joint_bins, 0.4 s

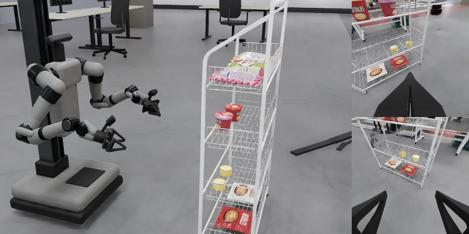R joints 22 36 28 -140 27 43 -35, 524 -253 -279, 80 46 -39, 50 -87 1, 89. L joints 17 30 8 -144 20 46 -22, 537 151 -271, 81 -48 -35, -51 -86 -2, 0. Torso joints 256. Base. Camera 1291 -1649 427, -32 88 -34, 94 34 0

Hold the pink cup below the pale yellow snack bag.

130 130 166 118 158 124 85 253 119 150 138 111 179 117 123 0 128 128 128 128
